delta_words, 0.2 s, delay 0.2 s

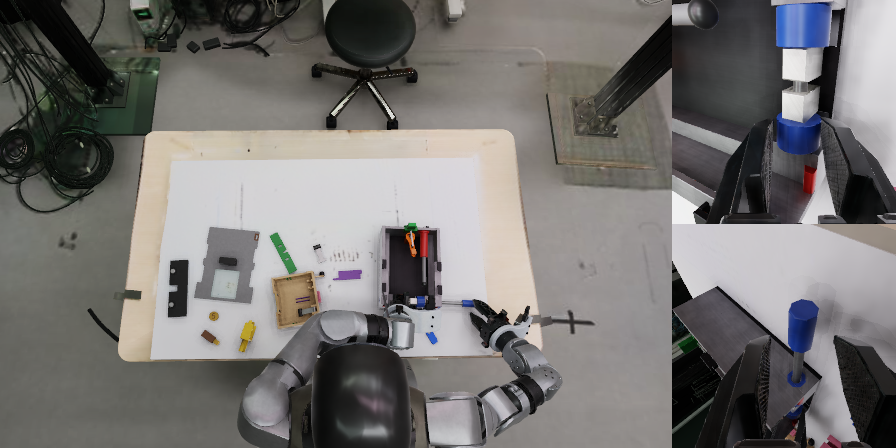R 329 1080 146, -35 64 68, -3 72 -69, 34. L 160 1086 160, 15 86 48, -3 49 -87, 25. Camera 1115, 1 95 31, 100 -1 0

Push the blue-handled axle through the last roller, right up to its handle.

R right 1 down 9 away 2 tipright 1 close 1 L right 0 close 24
